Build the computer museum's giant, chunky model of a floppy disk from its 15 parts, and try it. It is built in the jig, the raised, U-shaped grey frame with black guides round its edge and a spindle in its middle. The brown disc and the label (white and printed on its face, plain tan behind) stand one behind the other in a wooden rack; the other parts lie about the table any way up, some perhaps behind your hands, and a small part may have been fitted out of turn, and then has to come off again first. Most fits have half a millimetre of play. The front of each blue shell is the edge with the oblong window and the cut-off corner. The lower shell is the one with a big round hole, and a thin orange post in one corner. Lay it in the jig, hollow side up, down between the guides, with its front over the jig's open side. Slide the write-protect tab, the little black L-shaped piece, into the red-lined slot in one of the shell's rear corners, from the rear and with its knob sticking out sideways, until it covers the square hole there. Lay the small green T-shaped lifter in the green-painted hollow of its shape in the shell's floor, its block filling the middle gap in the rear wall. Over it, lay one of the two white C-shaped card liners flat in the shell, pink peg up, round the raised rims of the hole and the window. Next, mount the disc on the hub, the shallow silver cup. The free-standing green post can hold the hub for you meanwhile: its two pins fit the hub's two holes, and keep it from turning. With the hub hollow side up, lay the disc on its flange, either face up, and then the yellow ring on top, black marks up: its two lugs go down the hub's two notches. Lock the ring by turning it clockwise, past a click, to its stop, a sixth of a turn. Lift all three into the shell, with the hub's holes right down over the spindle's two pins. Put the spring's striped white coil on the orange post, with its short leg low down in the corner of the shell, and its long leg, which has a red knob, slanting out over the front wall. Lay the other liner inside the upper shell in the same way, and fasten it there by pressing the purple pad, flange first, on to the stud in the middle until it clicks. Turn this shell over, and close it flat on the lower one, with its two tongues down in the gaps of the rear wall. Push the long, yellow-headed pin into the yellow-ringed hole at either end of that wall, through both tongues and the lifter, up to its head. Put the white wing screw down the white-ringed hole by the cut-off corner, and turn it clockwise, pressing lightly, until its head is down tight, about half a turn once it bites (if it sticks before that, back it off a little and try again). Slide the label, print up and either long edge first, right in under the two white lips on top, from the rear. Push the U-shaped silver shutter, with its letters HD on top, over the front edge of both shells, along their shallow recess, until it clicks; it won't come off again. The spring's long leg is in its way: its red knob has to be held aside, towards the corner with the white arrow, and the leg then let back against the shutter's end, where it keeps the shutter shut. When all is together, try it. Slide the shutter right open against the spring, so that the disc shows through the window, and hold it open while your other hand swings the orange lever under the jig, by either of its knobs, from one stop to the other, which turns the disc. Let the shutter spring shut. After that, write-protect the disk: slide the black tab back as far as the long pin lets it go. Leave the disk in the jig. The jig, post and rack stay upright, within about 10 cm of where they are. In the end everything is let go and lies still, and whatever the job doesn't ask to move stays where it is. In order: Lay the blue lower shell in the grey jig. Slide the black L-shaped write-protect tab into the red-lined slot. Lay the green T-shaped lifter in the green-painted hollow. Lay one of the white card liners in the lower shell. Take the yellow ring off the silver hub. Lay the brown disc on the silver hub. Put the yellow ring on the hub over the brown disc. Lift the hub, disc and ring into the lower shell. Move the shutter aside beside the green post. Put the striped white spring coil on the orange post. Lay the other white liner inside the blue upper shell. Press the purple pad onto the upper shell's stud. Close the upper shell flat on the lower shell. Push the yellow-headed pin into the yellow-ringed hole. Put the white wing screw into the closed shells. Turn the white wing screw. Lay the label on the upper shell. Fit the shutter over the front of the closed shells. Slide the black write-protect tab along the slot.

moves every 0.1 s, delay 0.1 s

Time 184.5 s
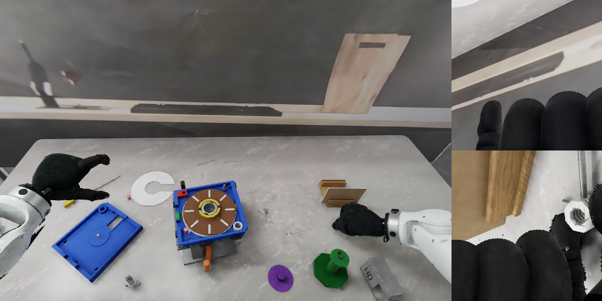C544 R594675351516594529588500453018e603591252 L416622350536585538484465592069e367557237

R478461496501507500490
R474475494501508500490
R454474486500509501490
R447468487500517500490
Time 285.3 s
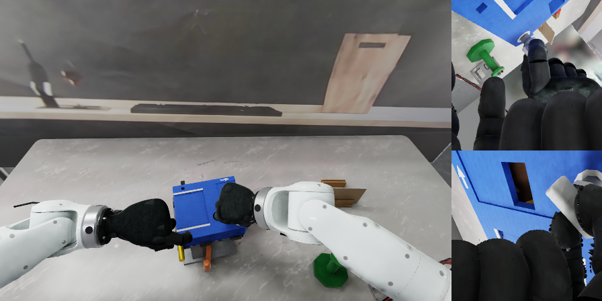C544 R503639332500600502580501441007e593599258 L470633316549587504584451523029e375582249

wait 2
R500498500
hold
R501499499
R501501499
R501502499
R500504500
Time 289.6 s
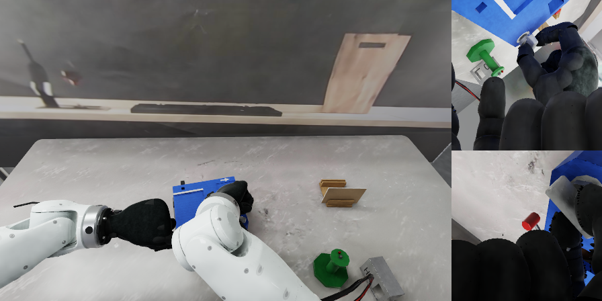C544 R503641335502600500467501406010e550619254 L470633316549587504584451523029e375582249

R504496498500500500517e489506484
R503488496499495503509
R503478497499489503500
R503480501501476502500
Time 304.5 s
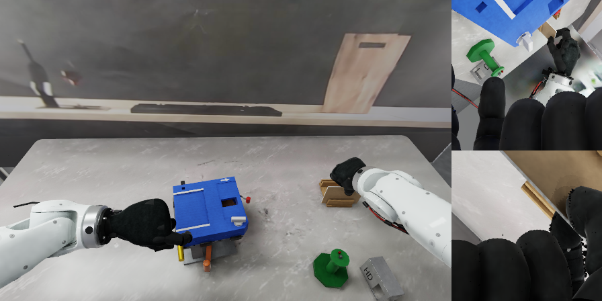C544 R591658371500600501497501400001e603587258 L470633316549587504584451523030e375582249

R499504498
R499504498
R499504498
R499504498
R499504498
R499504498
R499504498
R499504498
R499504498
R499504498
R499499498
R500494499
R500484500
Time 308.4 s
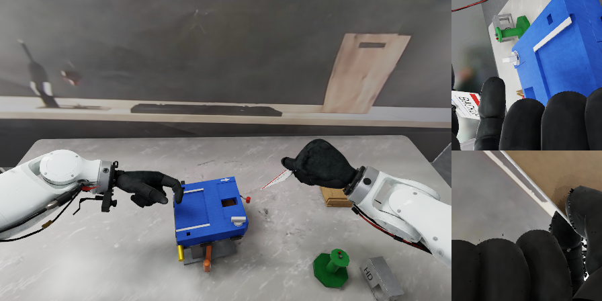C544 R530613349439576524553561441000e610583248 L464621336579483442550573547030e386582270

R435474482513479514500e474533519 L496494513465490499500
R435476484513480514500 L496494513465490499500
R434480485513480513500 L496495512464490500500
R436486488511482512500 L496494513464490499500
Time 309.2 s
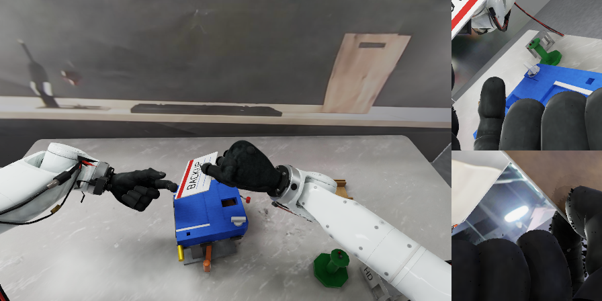C544 R485603339414550508549586485000e587600265 L462617344587451491548587487030e389582274

R495503501
hold
hold
hold
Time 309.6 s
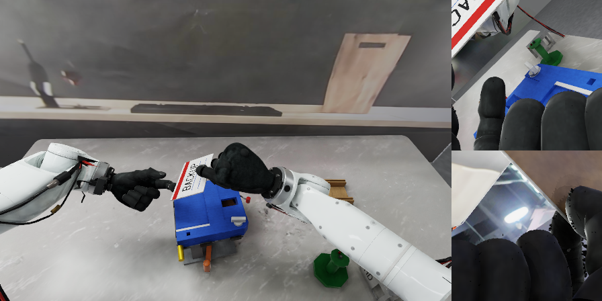C544 R483603339414550508549586486000e585601266 L462617344587451492548587487030e389582274

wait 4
L509494498
L518488496501501499500
L519487495
L514491497
L511494498
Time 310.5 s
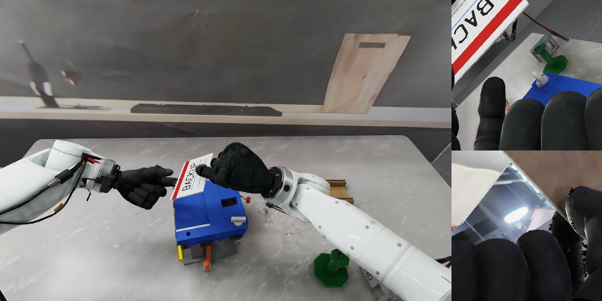C544 R483603339414550508549586486000e585601266 L468613343586451491548587488030e388582273

L509495498
L506497499
L505498502500500500484
L505499504500500500484
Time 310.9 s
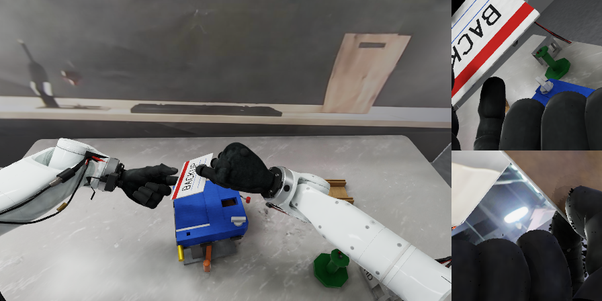C544 R483603339414550508549586486000e585601266 L470612343587451491548587488024e389582273

L504498503500500499493
L503498504500500499492
L504498505500500500491
L504498504
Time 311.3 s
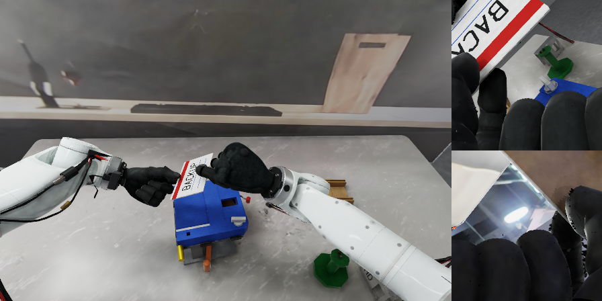C544 R483603339414550508549586486000e585601266 L471612345586450491549586487001e390583274

L502499502
hold
L501499500500501500496
hold
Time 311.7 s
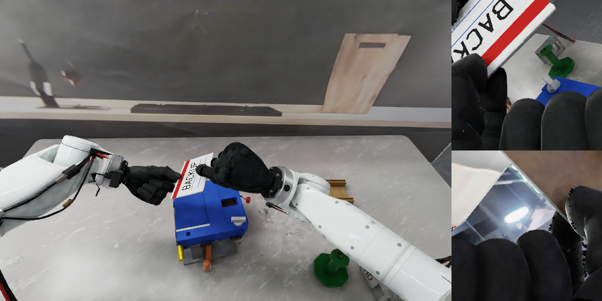C544 R483603339414550508549586486000e585601266 L472611345586450491548587487000e390582275

hold
hold
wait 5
R500500500499500500514
R500500500499500500506
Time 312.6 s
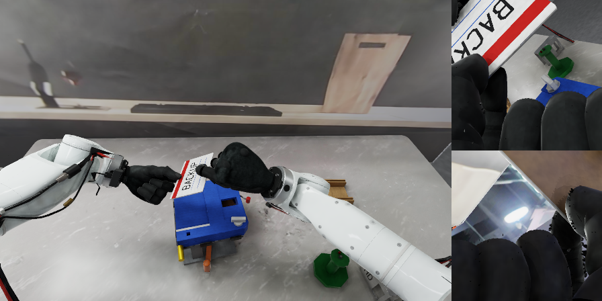C544 R483603339414550508549586485003e585601266 L472611345586451491548587487000e391582275

hold
hold
hold
hold
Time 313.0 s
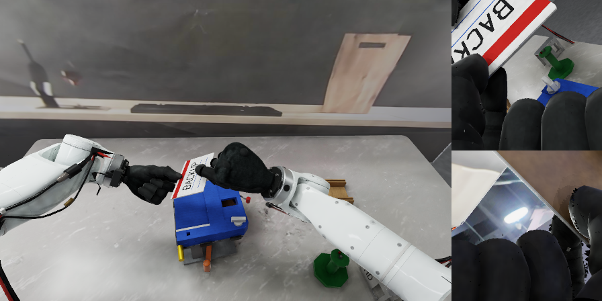C544 R483603339414550507549586485004e585601266 L472611345586450491548587487000e391582276

hold
R503499502500501500521
R505498503500501500521
R505498504501500500511
R504498503
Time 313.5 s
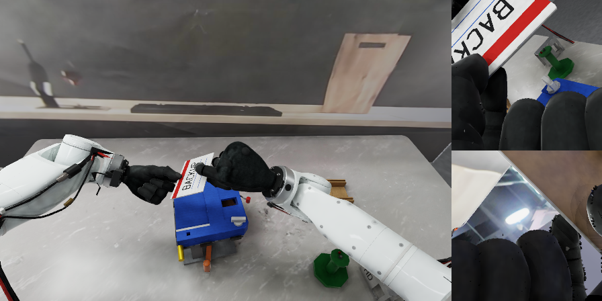C544 R485603340414550508548586485019e586600266 L472611345586450491548587487000e391582275

R509495500
R513492496
R513492495
R507496496
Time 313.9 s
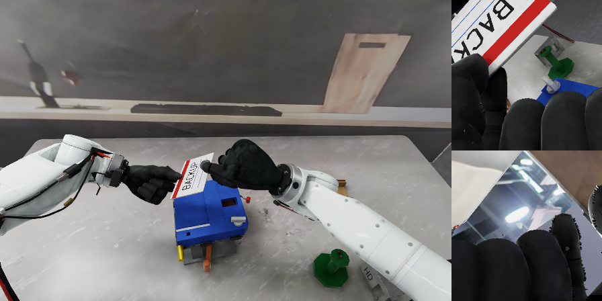C544 R489601339414550508549586486020e589599265 L472611345586450491548587487000e391582275

R505497497
R506496497
R507495497
R506496497
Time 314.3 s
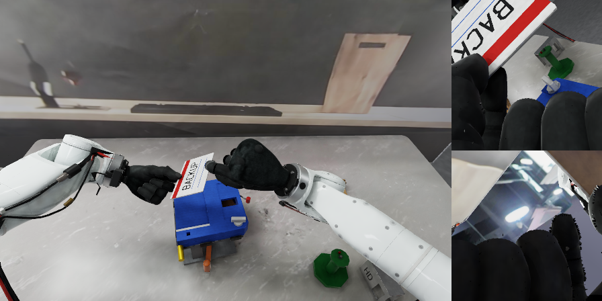C544 R491599338414550508549586486020e591598263 L472611345586450491548587487000e391582275

R506496497
R506496497
R505497498
R502499499
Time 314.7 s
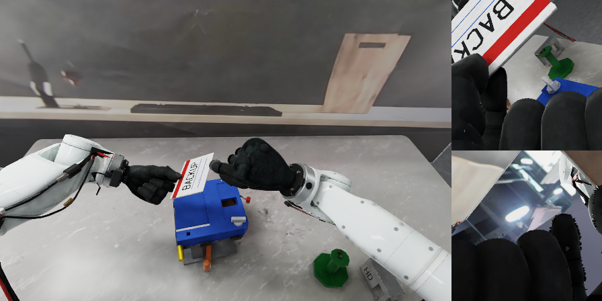C544 R493598336414550508549586486020e593597262 L472611345586450491548587487000e391582275

hold
hold
hold
R501522491490501490528 L482521499502494510500
R501544482481503479528 L463541499503488520500
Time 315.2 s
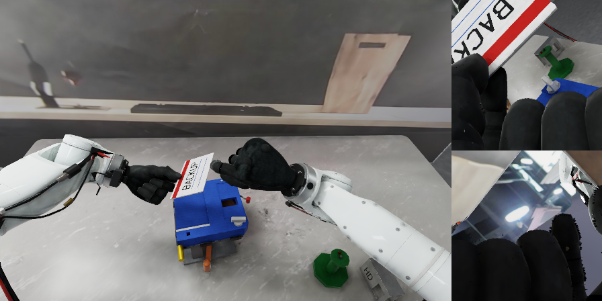C544 R493599336415552507551584483027e594597261 L471613345588453492546588488000e389582274

R501555474477503475514 L450549495502486523500
R500554473478502475500 L451544491502487520500
R500553474478501475500 L450542486501487519500
R500552475478502475500 L449540482501486518500
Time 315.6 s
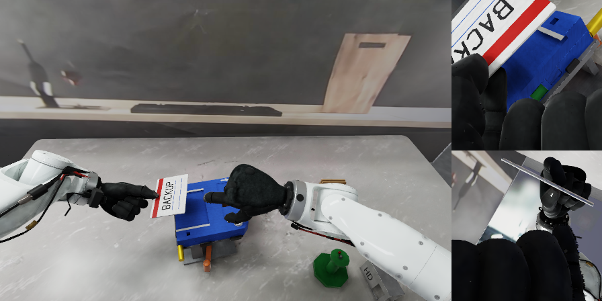C544 R494624326442580486576547455046e599594257 L449633343598484511516599499000e379579261

R499529485488501486500 L471535486500490513500
R498506494497499496500 L493531490500494508500
R499498500 L505516496
L503506498
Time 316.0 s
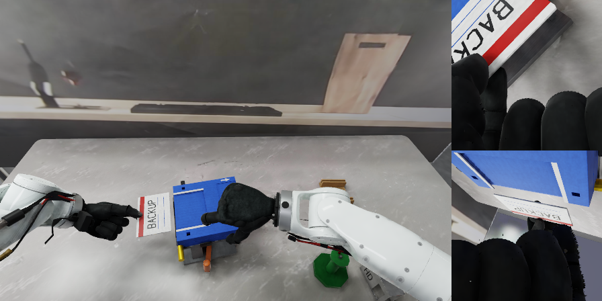C544 R494632323453585477581531450046e599594257 L442645339598498522502600500000e375578254

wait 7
L501500500
L503500500499500501500
L505500500
L506499501
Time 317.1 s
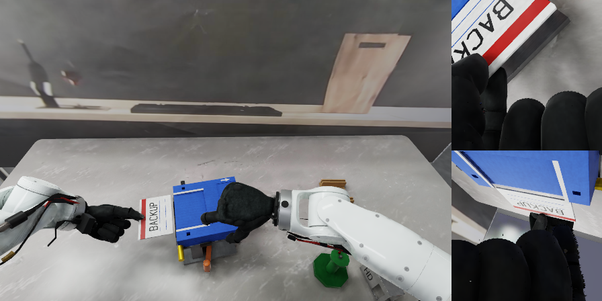C544 R494631323453585477581531450046e599594257 L443646340598499522501600500000e375579254

L504499501
L502499501
hold
hold
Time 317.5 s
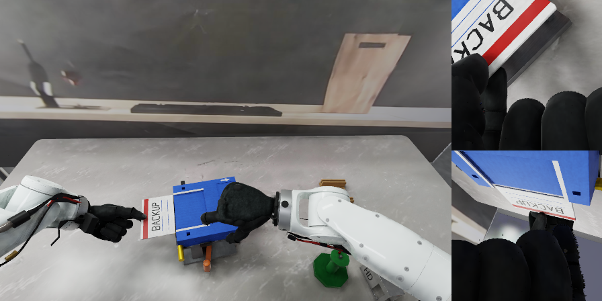C544 R494631323453585477581531450046e599594257 L444645340598499522501600500000e376579254

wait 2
L501499501
L501498501
L502499501
L504499501
L506500501
L506500501
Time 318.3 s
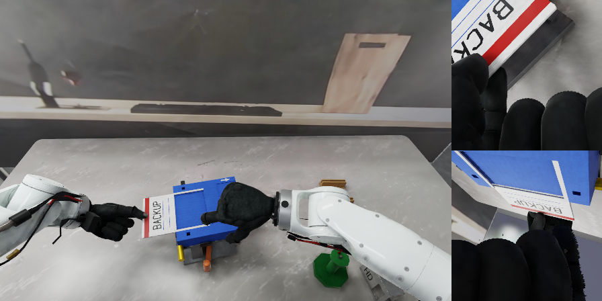C544 R494631323453585477581531450046e599594257 L445645340598499522501600500000e376579255

L503500500
hold
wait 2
L502500500
L504500500
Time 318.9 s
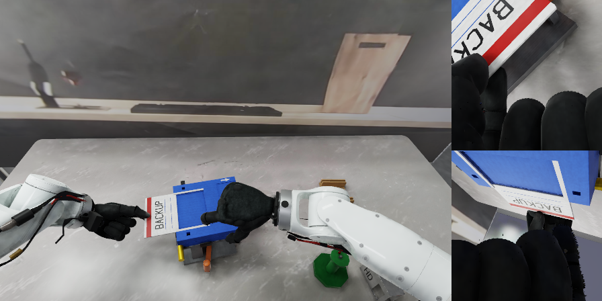C544 R494631323453585477581531450046e599594257 L446645341598499522501600500000e376580255

L507500501
L508500501
L507500501
L506500501
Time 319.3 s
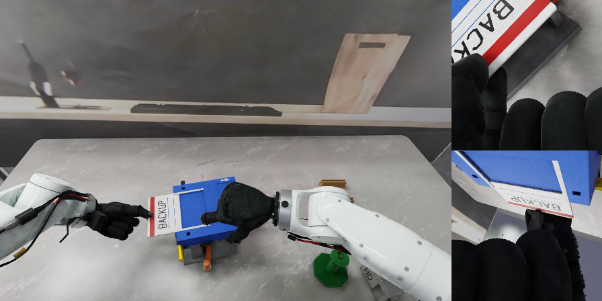C544 R494631323453585477581531450046e599594257 L448645341598499522501600500000e377581256

L507500501
L507500501
L507500501e500497505
L507500501e500496505
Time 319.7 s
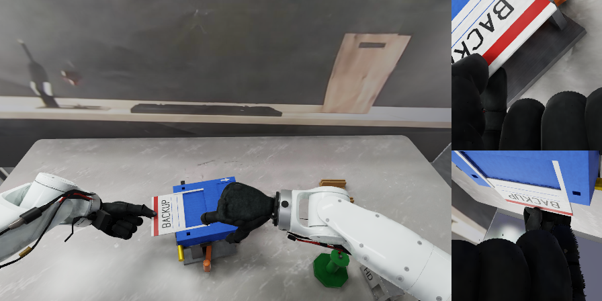C544 R494631323453585477581531450046e599594257 L451645342597498522502600500000e378581257

L506500500
L506500500
L508500501
L507500501
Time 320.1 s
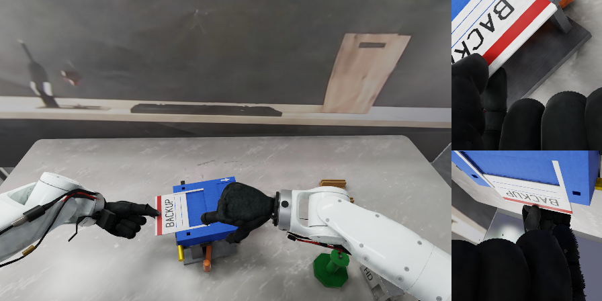C544 R494631323453585477581531450046e599594257 L453645342597499522501600500000e378581258

L507500501
L507500501
L507500501
L507500501
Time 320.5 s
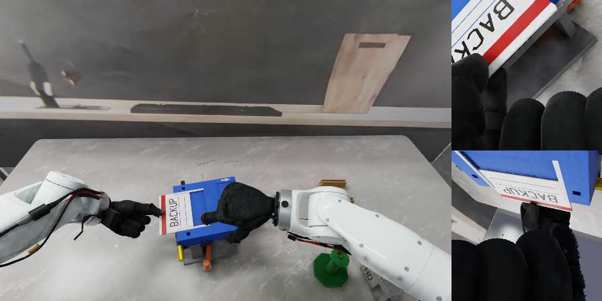C544 R494631323453585477581531450046e599594257 L456645343598499522501600500000e379581259

L507500501e501496506
L507500501e501495506
L506500501
L507500501
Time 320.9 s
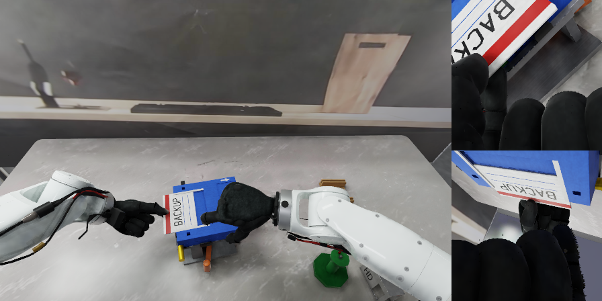C544 R494631323453585477581531450046e599594257 L458645343597499522501600500000e379581261

L507500500
L504500500
hold
hold
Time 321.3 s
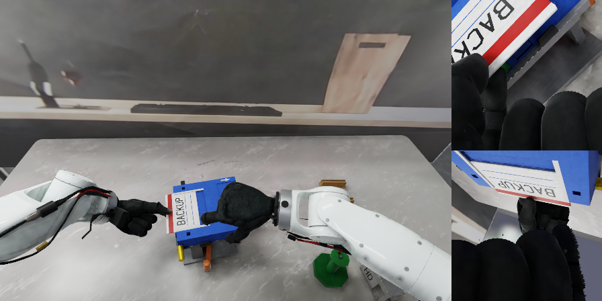C544 R494631323453585477581531450046e599594257 L459645343598499522501600500000e380581261

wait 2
L501500500500500500514
L500500500500500500512
L500500500500500500508
hold
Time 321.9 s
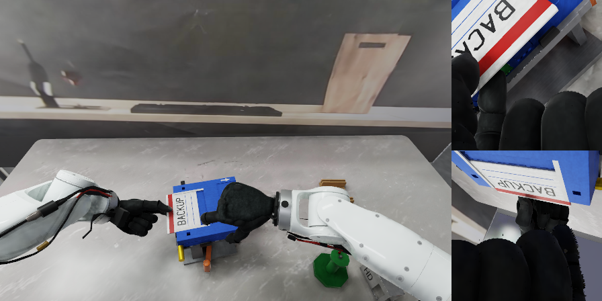C544 R494631323453585477581531450046e599594257 L460645343598499522501600500009e380581261

hold
hold
L498500496499500500520
L496500492499500500520
L495501491500500501510
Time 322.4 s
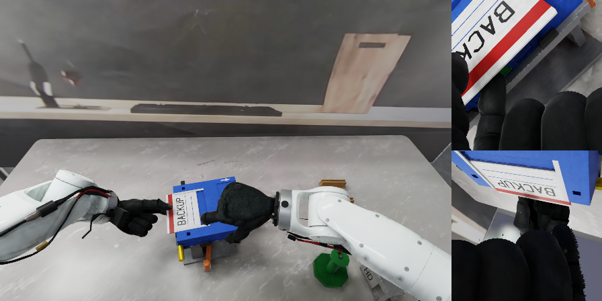C544 R494631323453585477581531450046e599594257 L459645342598499522502600499026e379581261

L495501492
L491502495499500505500
L487504497498500508500
L488502499499500509500
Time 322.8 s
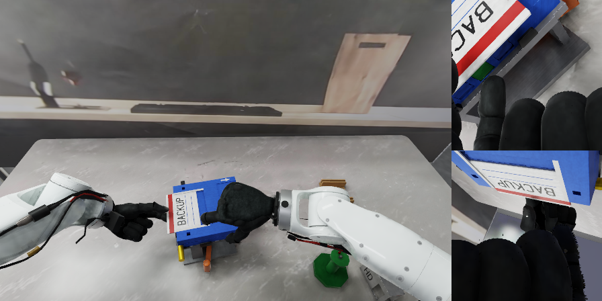C544 R494631323453585477581531450046e599594257 L456646340597505522495600498027e378579259

L490501499499500507500
L493502499498500509500e498490505
L494504499498499512500e500490509
L496503499498500512500
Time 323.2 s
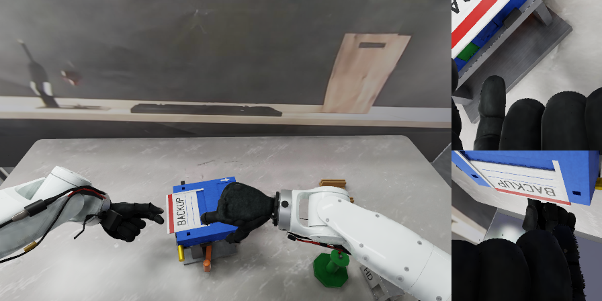C544 R494631323453585477581531450046e599594257 L453647339596519522481598495027e378577261

L497504499497501513500
L499505501497501515500
L502501501499501509500
L501499501500501504500
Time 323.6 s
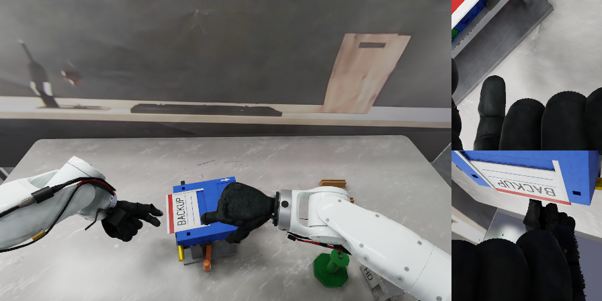C544 R494631323453585477581531450046e599594257 L452649339591536521465593492027e379575265

hold
hold
hold
hold
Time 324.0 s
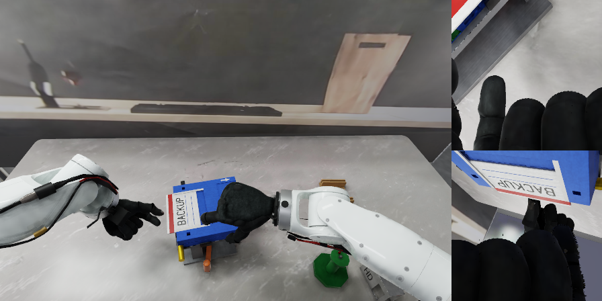C544 R494631323453585477581531450046e599594257 L452649339591537521464593492027e379574266

L504500501
L509500502
L511500502
L509500502
L507500502e502490509
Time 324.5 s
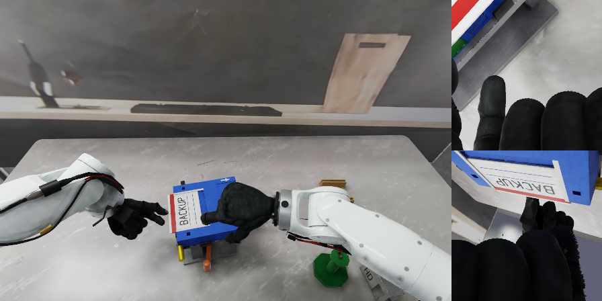C544 R494631323453585477581531450047e599594257 L455649340591537521464593492027e380574268

L507500502e502487510
L505500502
L506501502
L505500502
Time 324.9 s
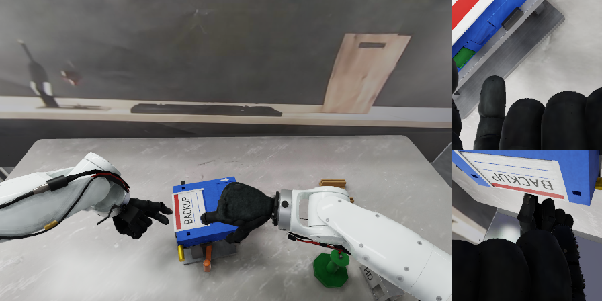C544 R494631323453585477581531450047e599594257 L458649340591537521464593491027e382571271

L502500501e501491505
Le500490504
hold
hold
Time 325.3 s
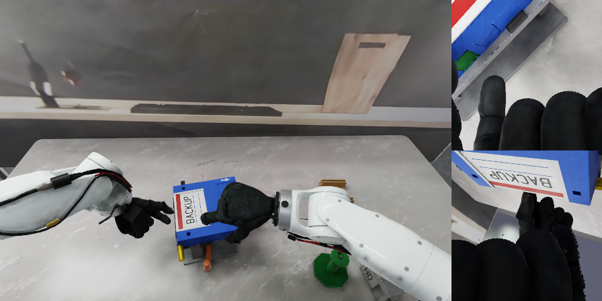C544 R494631323453585477581531450047e599594257 L458649341590537521464593492027e382570272

hold
hold
hold
L501500500
L502500501
